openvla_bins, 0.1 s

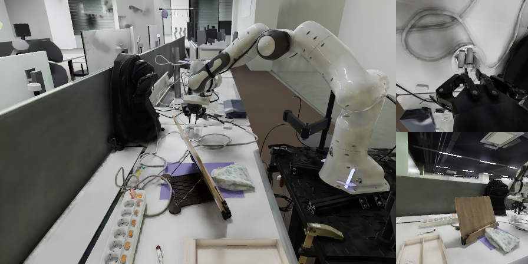R -29 -61 1416, -11 87 48, -99 -11 -2, 31. Camera 604, 0 -92 -40

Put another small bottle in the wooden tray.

127 131 130 127 129 128 86
